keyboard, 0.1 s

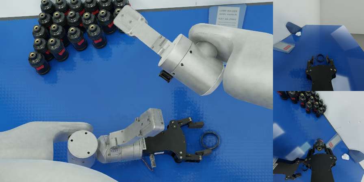R -65 730 436, -19 82 54, 65 -31 69, 39. L -24 831 291, 92 35 17, 18 0 -98, 57. Camera 861, -17 88 44, 98 19 0

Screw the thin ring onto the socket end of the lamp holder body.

R> x39 L> d2 f1
